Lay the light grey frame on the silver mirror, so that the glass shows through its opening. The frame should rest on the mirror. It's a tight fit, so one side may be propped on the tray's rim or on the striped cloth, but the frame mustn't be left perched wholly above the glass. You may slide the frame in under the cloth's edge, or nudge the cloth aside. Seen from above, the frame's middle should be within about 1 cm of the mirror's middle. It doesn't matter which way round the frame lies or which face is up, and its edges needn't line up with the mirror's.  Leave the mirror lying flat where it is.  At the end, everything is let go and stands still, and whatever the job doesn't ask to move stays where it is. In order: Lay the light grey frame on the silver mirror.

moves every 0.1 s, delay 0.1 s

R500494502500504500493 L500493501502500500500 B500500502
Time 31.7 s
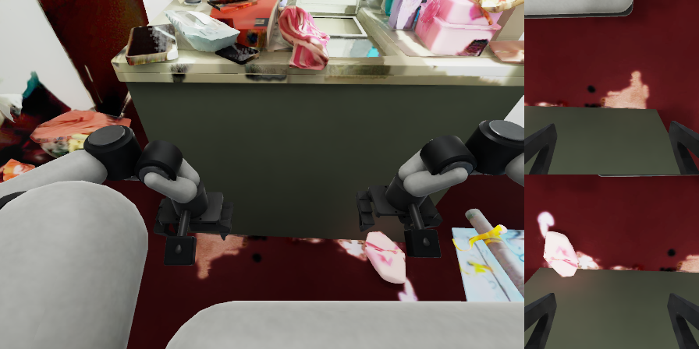C546 R563617321500600501400500502089e620557259 L470618316501600496400501500089e410558259

R501488503500507499493 L501487502503500500500
R501478505500511499488e505466503 L501476502505500500500
R500471506500513499493e505456504 L502470502506500499500e493448500
R501461509501516498489 L500460503507501500500e496421500
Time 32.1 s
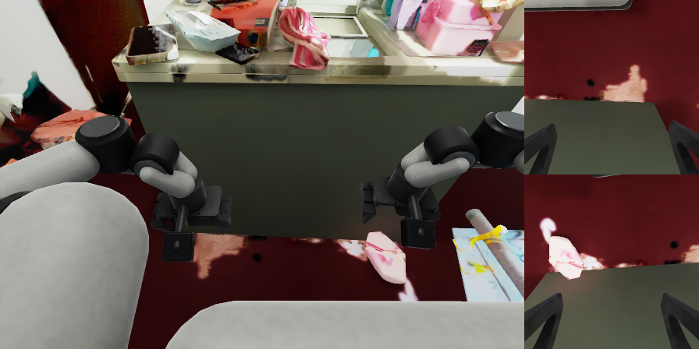C546 R563612323500600500401500516077e621552260 L470612317501600501400501499089e409550258

R500457511501518498493 L496455504508501501500
R498453512500520498489 L493444510512500502500
R498450513500522498493e497464504 L494439509513500502500
R495446515501523498489e495465505 L494434509514500502500
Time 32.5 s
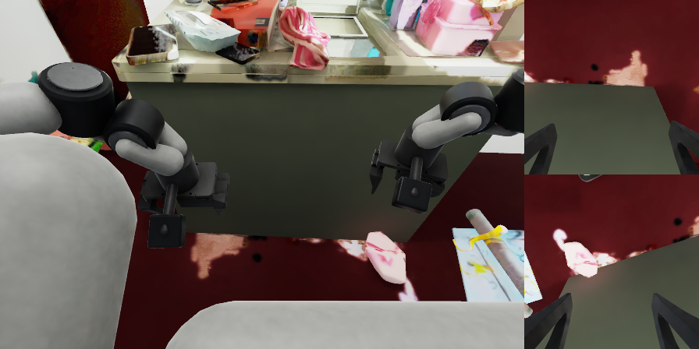C546 R562595328500600499410500543062e622538261 L470595318502599510400502499089e410522255

R495443516501524498493 L495433507514500501500
R494439519501525498488 L495434502512500501500
R489441517500525500493 L495434500512501500500
R487442516500524500489 L494436499512501500500
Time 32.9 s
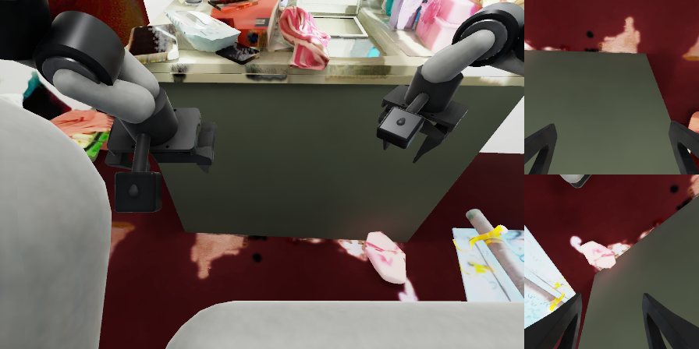C546 R560574334501600498432502573046e619527264 L467570320500596528400500499089e415503242

R487437518503524498493 L493436498511500500500
R486435519504523498488 L492439497511499500500
R484439517503521498493 L492441497511499500500
R485445515502520499493 L493447495510500499500e507499476
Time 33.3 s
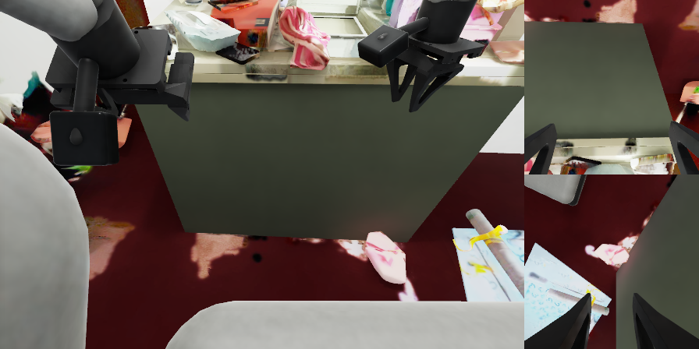C546 R557553341500600497463503593031e609508267 L464545320499591542400499500089e421495229

R484449513502518499500 L494450496510500499500e504503481
R485457511501516499500 L496456496509501500500
R486464508500514498500e460466497 L498461496508501500500
R488473505500511498500 L496473497506500500500
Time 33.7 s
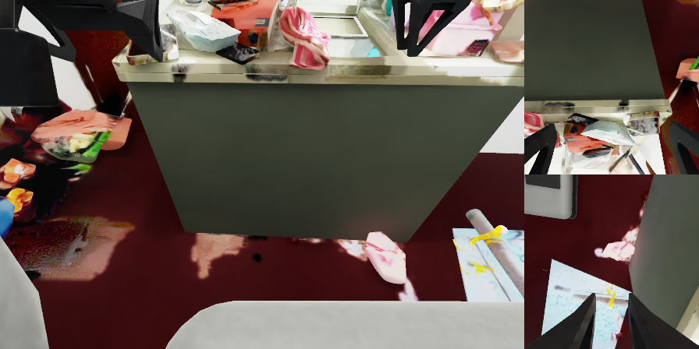C546 R553536346499600497490503599026e595493268 L462527318500585553400500500089e423495222

R490478504501509499500 L497480497504500500500
R493489501500504500500 L499489498
R498498498 L500495499
R499502497
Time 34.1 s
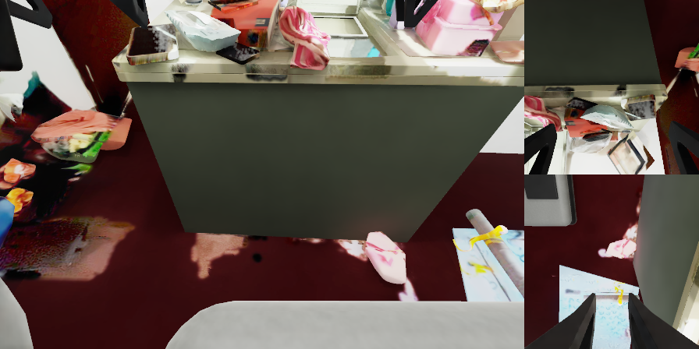C546 R550529348499600499500501600026e586486267 L461521318500582557400500500089e424494220

R499502498
R499501498
R499501498
R499501498
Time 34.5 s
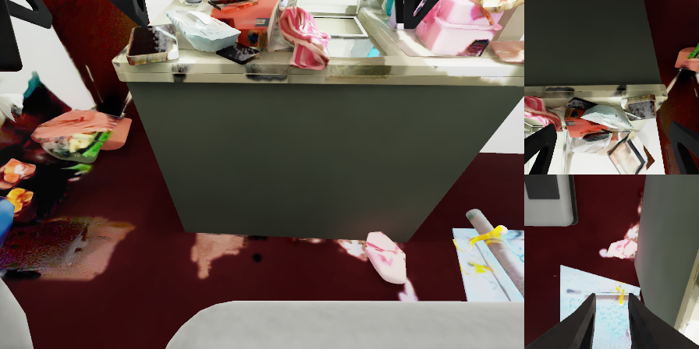C546 R550529348499600498501502600026e586486267 L461521318500582557400500500089e424494220

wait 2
B505500500
B510500500
B515500500
B519500500
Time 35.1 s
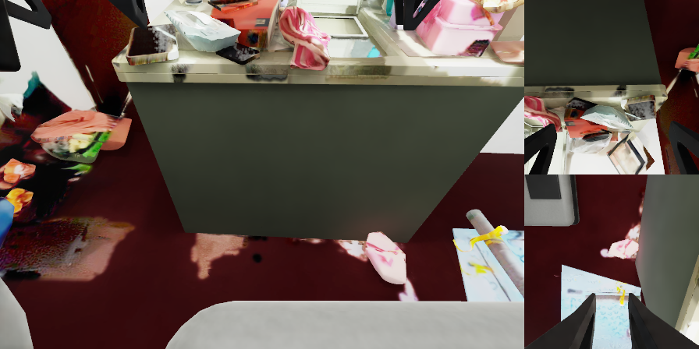C546 R550530348499600497500503600026e586486268 L461521318500582557400500500089e424494220

B520500500
B520499500
B520499500
B520499500
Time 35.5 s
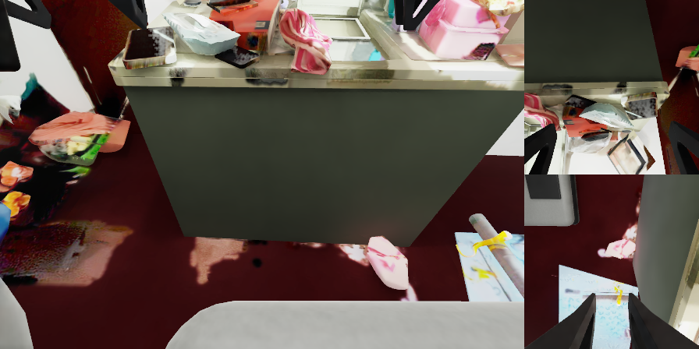C546 R549527348499600497501503600026e585484267 L460518318500582557400500500089e423492220

B520499500
B520499500
B520499500
B520499500
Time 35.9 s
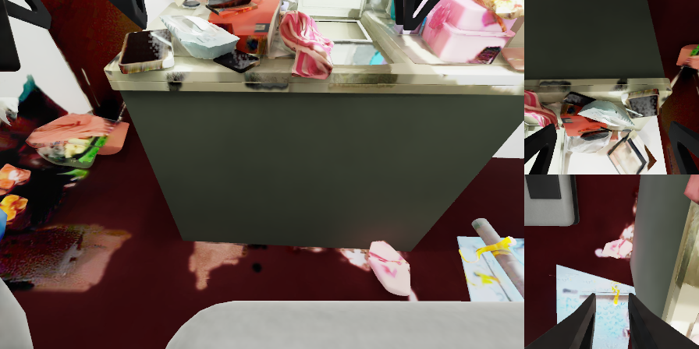C546 R551529352499600497501503600026e587486271 L462520323500582557400500501089e425494224

B520499500
B520499500
B519499500
B519499500
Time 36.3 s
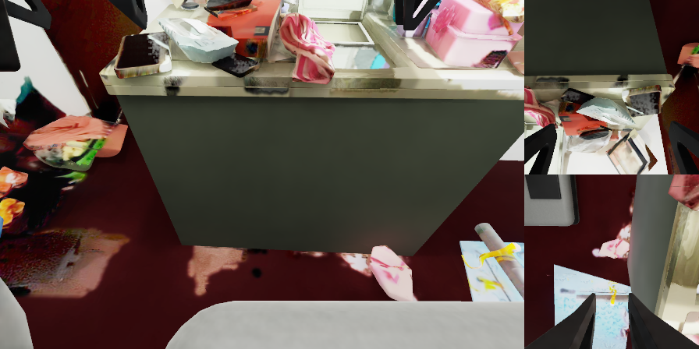C546 R552529348499600497500503600026e588486267 L463520318500582557400500500089e426494219

B519499500
B520499500
B520499500
B520499500
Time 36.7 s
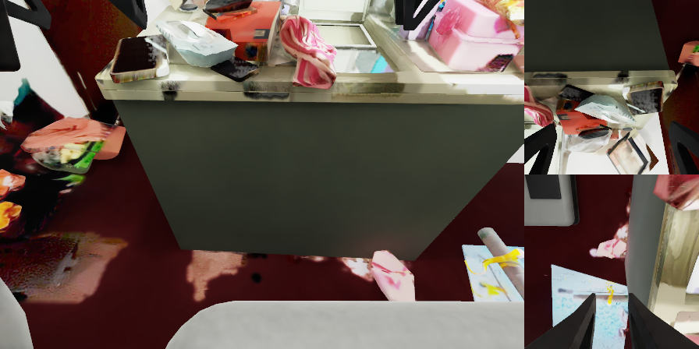C546 R550531350499600497501503600026e586487269 L461522320501582557400500501089e424495222

B520499500
B520499500
B520499500
B520499500
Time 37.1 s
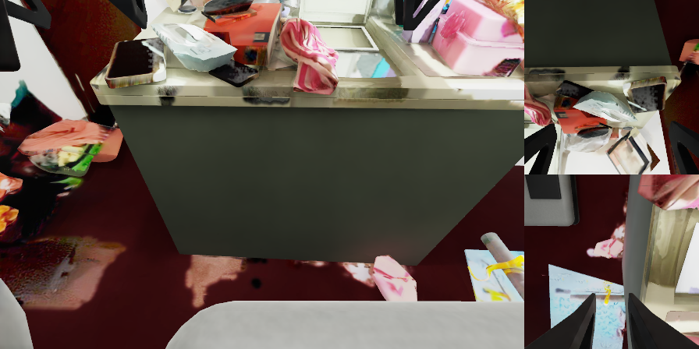C546 R547525348499600497500503600026e584481268 L458516318500582557400500500089e422489220

B520499500
B520499500
B520499500
B519499500
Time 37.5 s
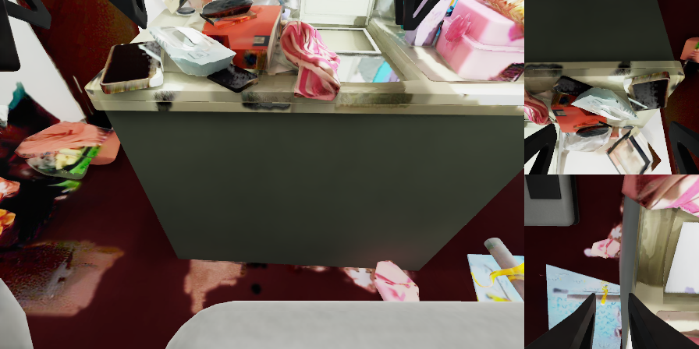C546 R549529351499600497501503600026e585486270 L460520321500582557400500500089e423494223

B519499500
B519499500
B520499500
B520499500
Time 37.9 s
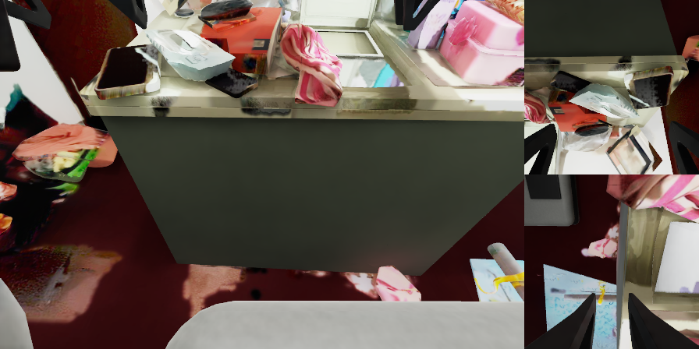C546 R549528350499600497501503600026e585485269 L460519320500582557400500500089e423493222

B520499500
B520499500
B520499500
B520499500
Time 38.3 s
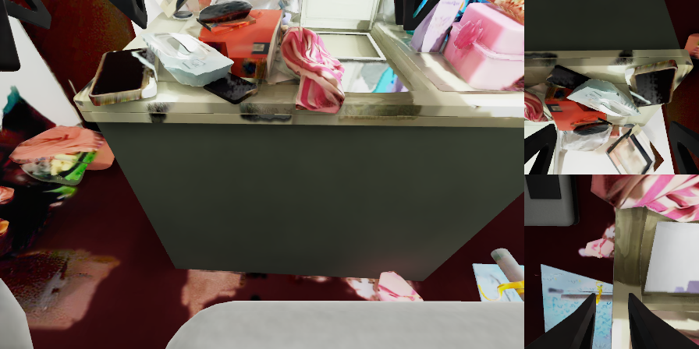C546 R546531351499600497501503600026e582488270 L456522321500582557400500500089e419496223

B520499500
B520499500
B520499500
B520499500
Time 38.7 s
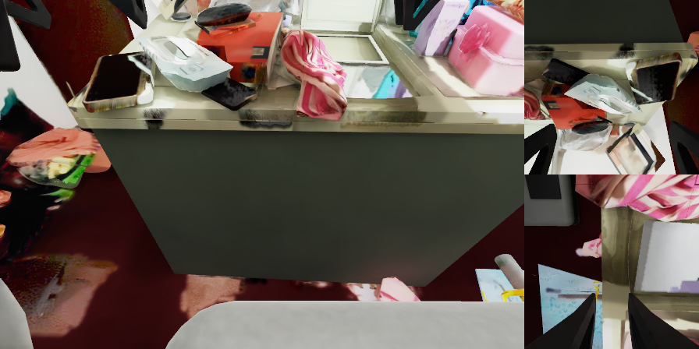C546 R549531348499600497501503600026e584488267 L459522319501582557400500501089e422495221

B520499500
B519499500
B519499500
B519499500
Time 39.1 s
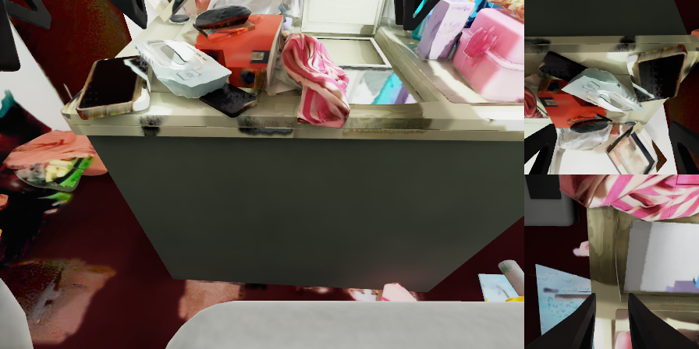C547 R550528348499600497500503600026e586485267 L461519317500582557400500500089e424493219

B520499500
B520499500
B520498500
B520498500
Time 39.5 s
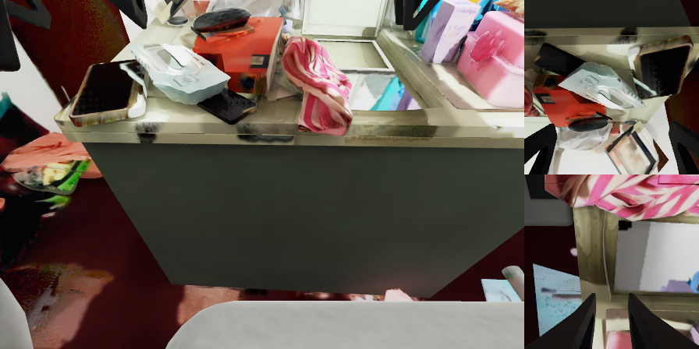C547 R550528350499600497500503600026e587485269 L461519319500582557400500499089e425493220

B520499500
B520499500
B520499500
B520499500
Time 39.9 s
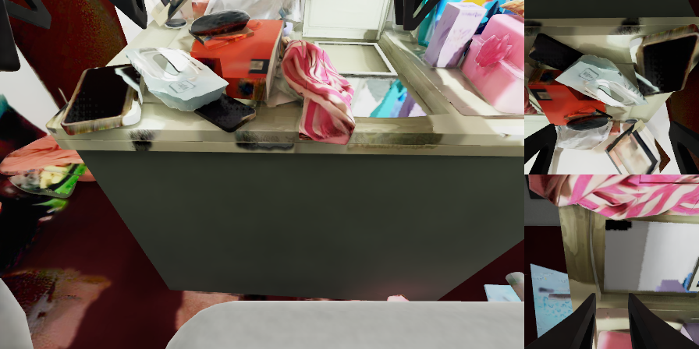C546 R550529351499600497500503600026e587486271 L461520321500582557400500500089e425494223

B520499500
B520499500
B520499500
B520499500
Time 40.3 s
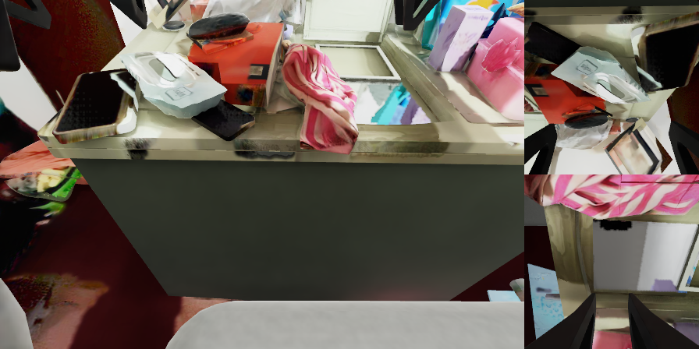C546 R548527350499600497500503600026e585484269 L459518320500582557400500500089e423492221

B519499500
B519499500
B519499500
B520499500
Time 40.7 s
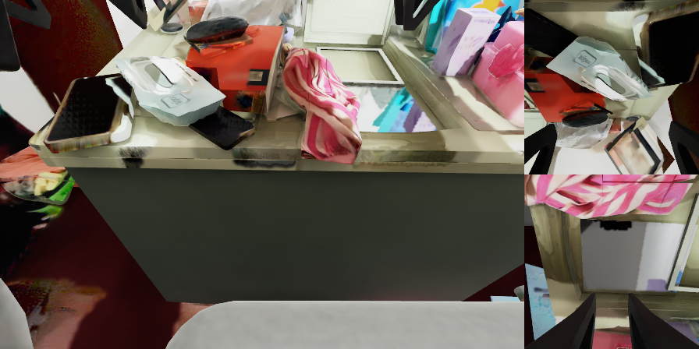C546 R552527347499600497500503600026e588484266 L463518317500582557400500500089e426492218

B520499500
B515499500
B510499500
B505499500
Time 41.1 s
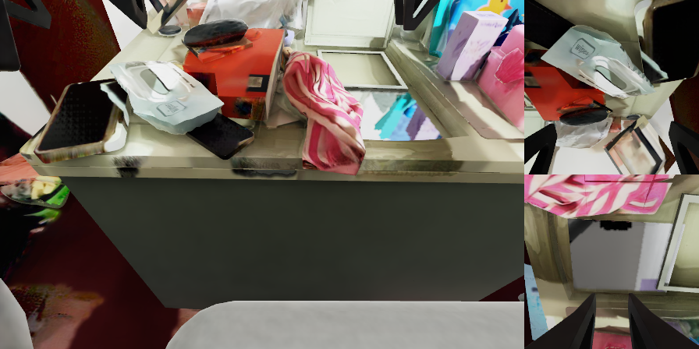C546 R548530354499600497501503600026e584487274 L459521325500582557400500500089e422495226

hold
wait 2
R500502507501501500500
R500504513501502500500
R500508523502503500500
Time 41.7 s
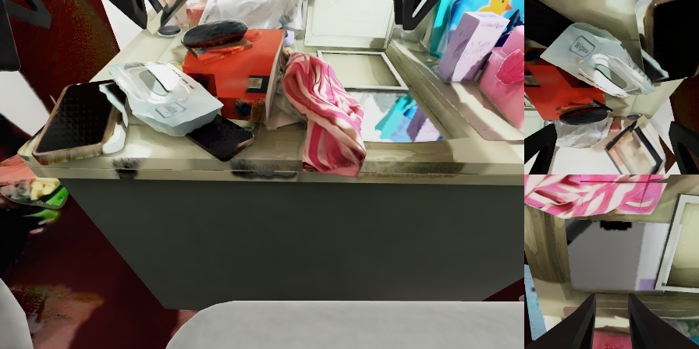C546 R547530355499600497501503600026e583487274 L459521324500582557400500500089e422495226

R500514530502504499500e483503519
R499521534502504499500e481505522
R498527534501503499500
R495531530501502501500
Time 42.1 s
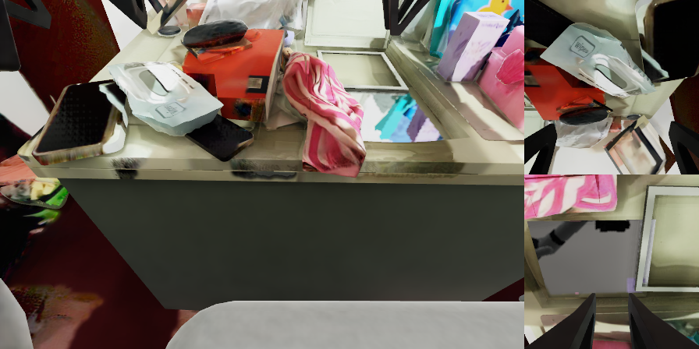C546 R548536366500600500507500600026e578489281 L459521324500582557400500500089e422495226

R498537527501502500500
R501537519
R501535514
R502527508e497506507
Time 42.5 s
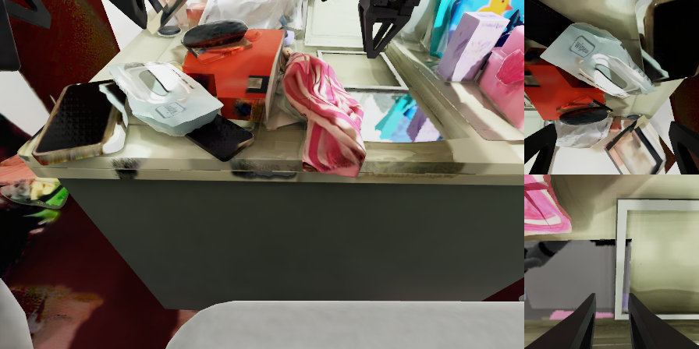C546 R546549375499600501508499600026e576495289 L459521324500582557400500500089e422495226

R503522504e497504504
R501511502
R497500502
R498499501
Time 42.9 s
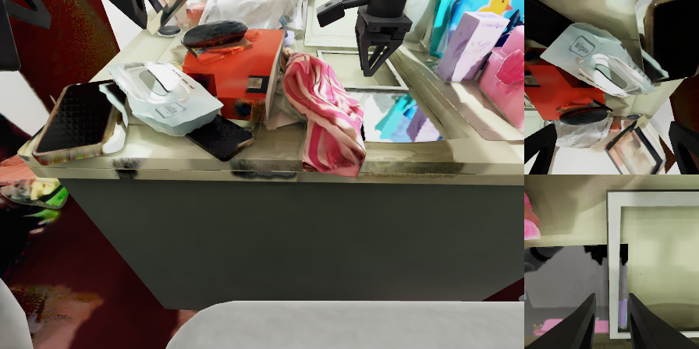C546 R548557376501600500509500600026e575497291 L459521324500582557400500500089e422495226

hold
hold
hold
R499502501
R498505501
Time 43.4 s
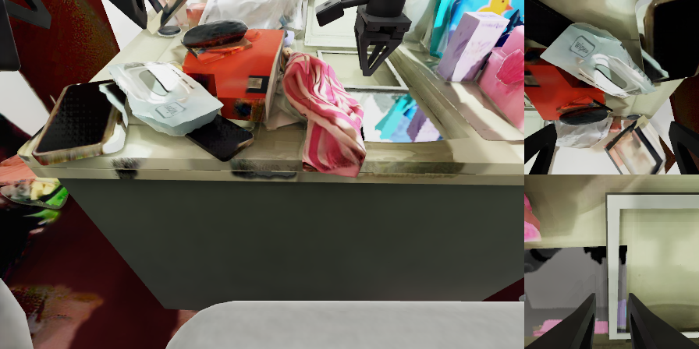C546 R548557377501600501509499600026e575497292 L459521324500582557400500500089e422495226

R498509501
R497512501
R498515500
R499515500
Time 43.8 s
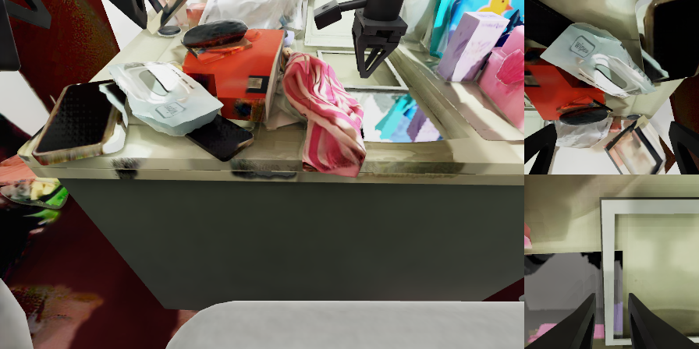C546 R547559378500600502509498600026e575497292 L459521324500582557400500500089e422495226

R499513499
R500512499
R500509498
R501507498
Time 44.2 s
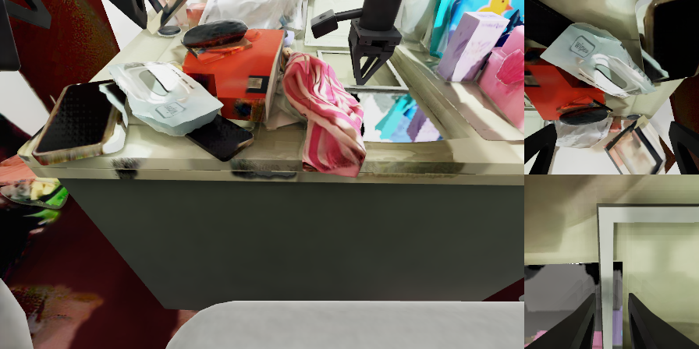C546 R547562378500600502509498600026e575499293 L459521324500582557400500500089e422495226

R501505499
R501504499
R502503499499500500493
R501503499500500500493
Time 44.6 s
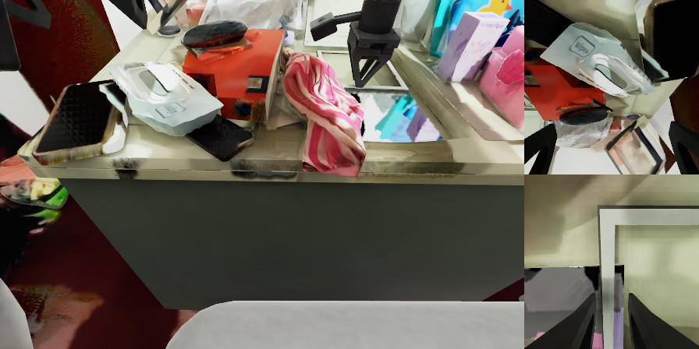C546 R546563378500600502508498600024e575499293 L459521324500582557400500500089e422495226

R501503499
R501502499e497498499
R502501500e496498499
R502499501
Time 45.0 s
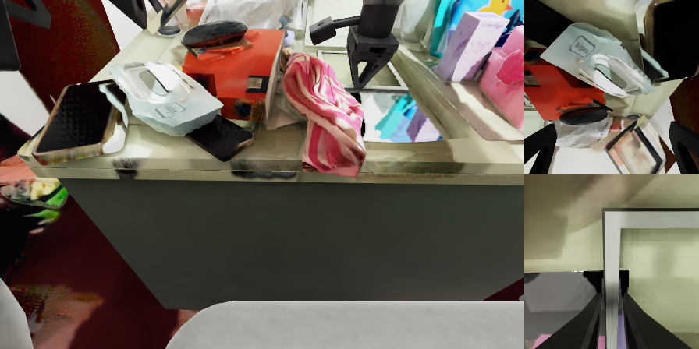C546 R547565377500600500509500600018e575499293 L459521324500582557400500500089e422495226

R498497501501500500482
R498498501500500500482
R499498501500500500492
R499499500500500500492
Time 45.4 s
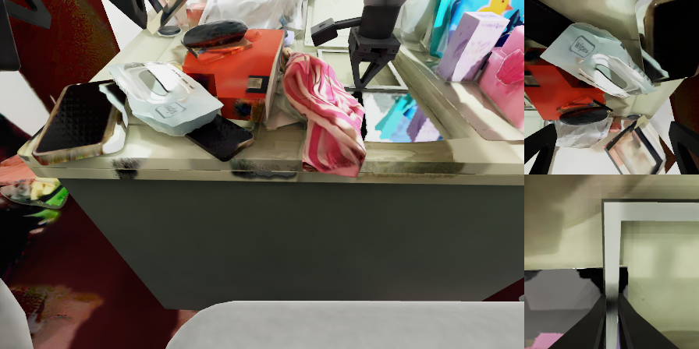C546 R547565377501600501509499600009e575499293 L459521324500582557400500500089e422495226

R500500500500500500492
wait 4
R500498499
R500496499
R502493499500500497492
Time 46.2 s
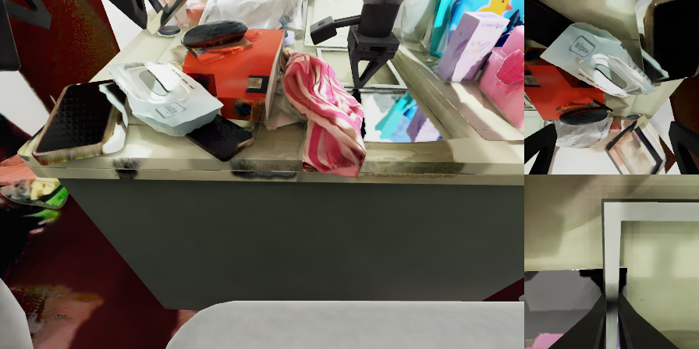C546 R546564377500600501509499600009e574498293 L459521324500582557400500500089e422495226

R504491498499500494492
R505491497499500492492
R507493497500500491492
R508496497500501492492
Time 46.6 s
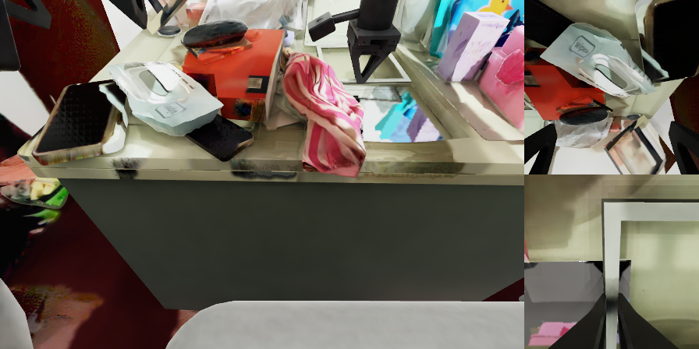C546 R547561376506600500508500600009e572497293 L459521324500582557400500500089e422495226

R507497498500501494492
R504498499500500497492
R503499500
R504500500
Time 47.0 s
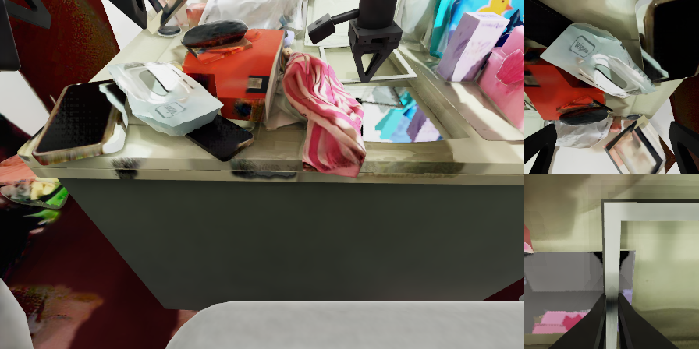C546 R548560375512599499508500600009e571496292 L459521324500582557400500500089e422495226

R504500500
R504500500
R502500500
hold
hold
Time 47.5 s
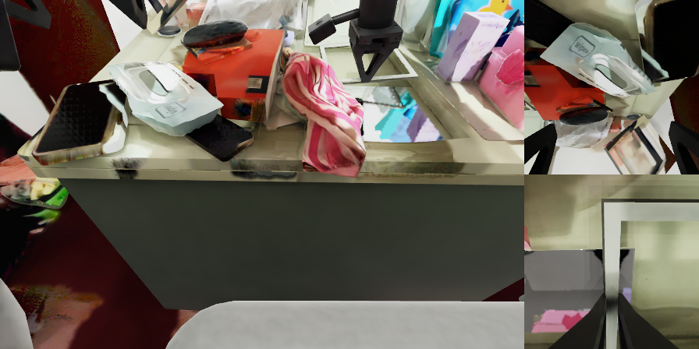C546 R549560376513599500508499600009e571496292 L459521324500582557400500500089e422495226

hold
R504500500
R507500500500499500492
R512500492500497500492
R517500485501497500492
R514499477501498500492
R510498473501498501492
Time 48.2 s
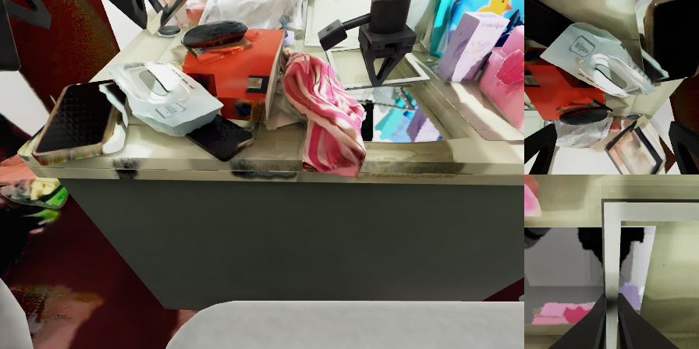C546 R554561371515599500505499600009e575494288 L459521324500582557400500500089e422495226

R503498467
R502497464
R500497462
R499496461
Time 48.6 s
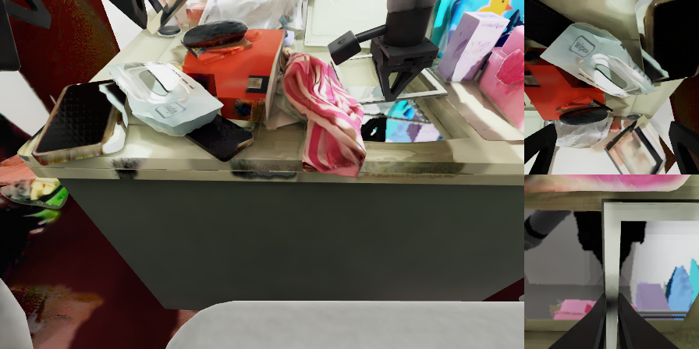C546 R555561358515599500503499600009e581490278 L459521324500582557400500500089e422495226

R500497462
R500497464
R499498468
R498498471
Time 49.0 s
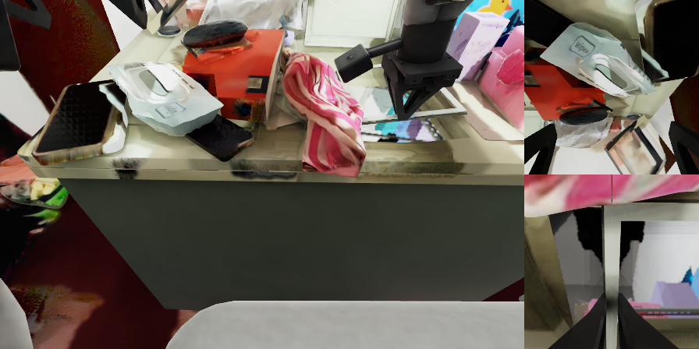C546 R555561343515599500503499600009e585487267 L459521324500582557400500500089e422495226

R496498480
R494498486
R492499493
R492500497
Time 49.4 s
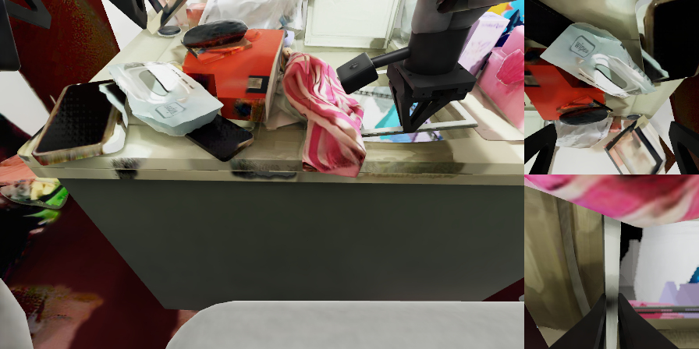C546 R553561335515599501503499600009e586486261 L459521324500582557400500500089e422495226

R493500500
R494501500
R494503500500499504492
R495504500500499506492
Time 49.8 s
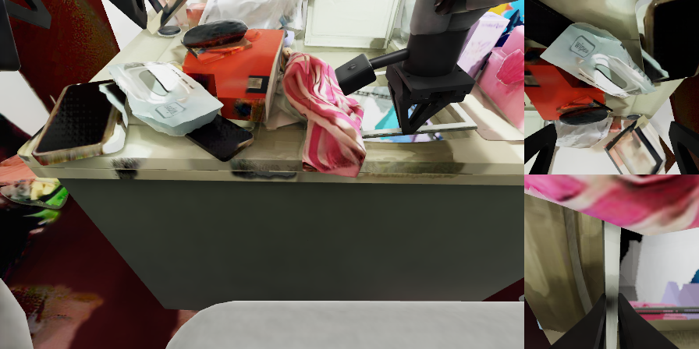C546 R553561335514599501504498600009e586486261 L459521324500582557400500500089e422495226

R497507499500499508492
R499507499500500508492
R500506499500500508492
R500508497499499507492
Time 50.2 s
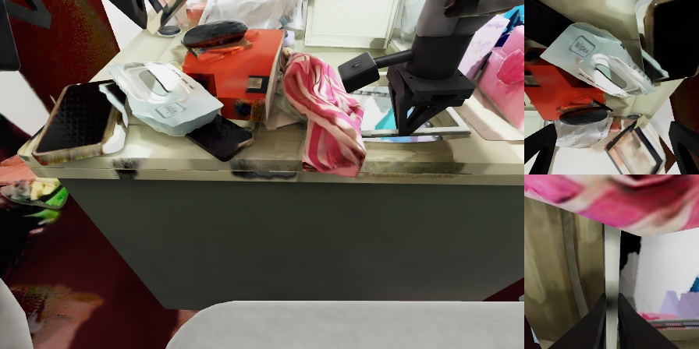C546 R552562335506600503504497600009e589487260 L459521324500582557400500500089e422495226

R501509496498500505492
R502509496498500503492
R501507496
R500507496
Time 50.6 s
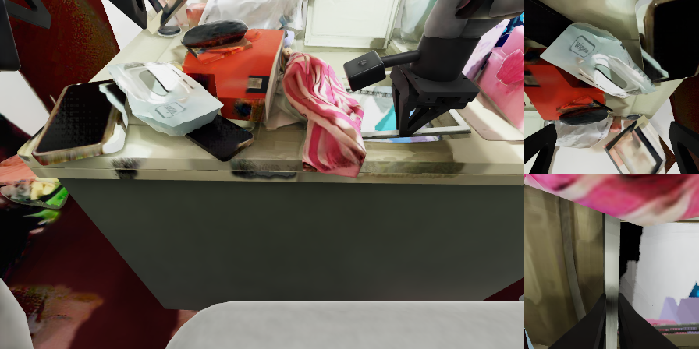C546 R553562336502600503503497600009e591488259 L459521324500582557400500500089e422495226

R500507496
R500507496
R500507496
R500506496
R500506496
R500506496
R499505493497501502492
R498504491496501503492
R496504492496500502492
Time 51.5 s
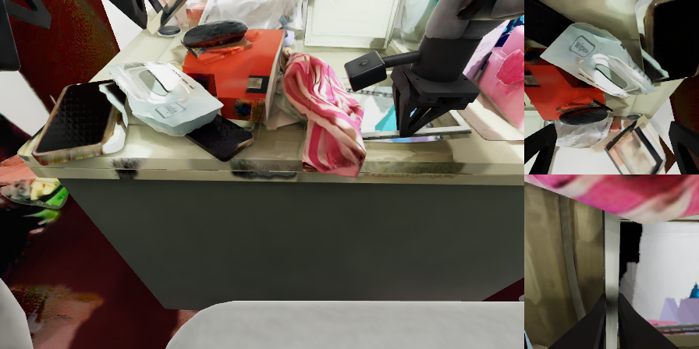C546 R553563335501600503503497600009e591488259 L459521324500582557400500500089e422495226

R494504494497500501492
R493504495
R493504496
R494506496
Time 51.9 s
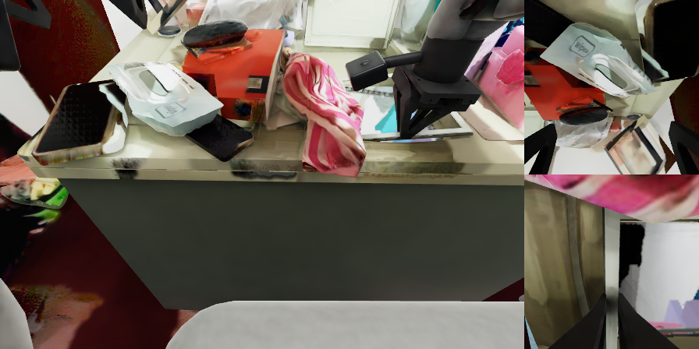C546 R553563335500600502504498600009e592488258 L459521324500582557400500500089e422495226

R494507496
R495508495
R496509495
R498509495497499501492
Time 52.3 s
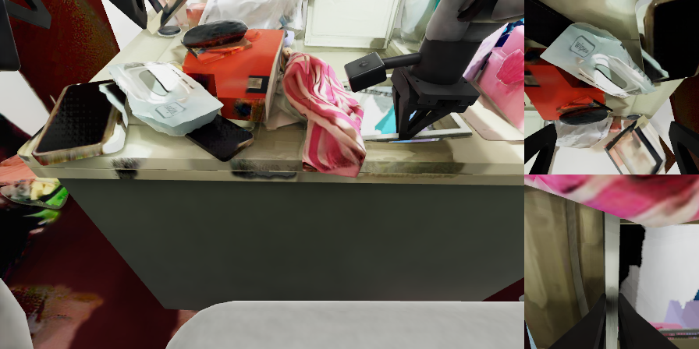C546 R552563335500600502505498600009e592488259 L459521324500582557400500500089e422495226

R500510495497499501492
R501509495497499501492
R501509495497499501492
R501509495
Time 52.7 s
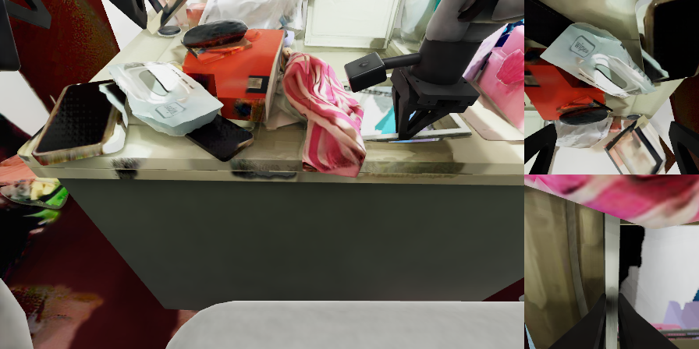C546 R552563335500600503504497600009e592488259 L459521324500582557400500500089e422495226

R501510495
R500510495
R500510495
R500509495
R501509495
R500509495
R500509495
R500507495
R501505495
R501504495
R502503495
R503504495
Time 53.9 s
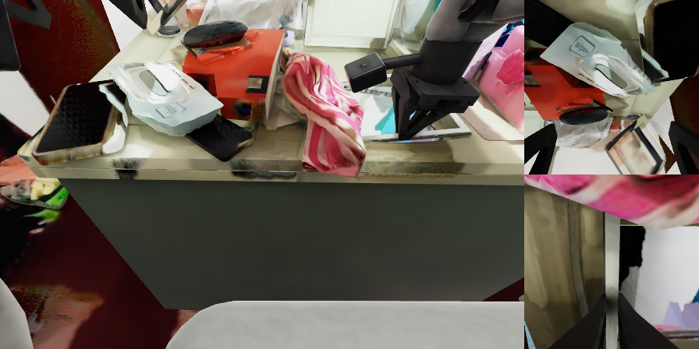C546 R552563334499600502503498600009e592489258 L459521324500582557400500500089e422495226

R504504495
R504504496
R503504496
R502504496
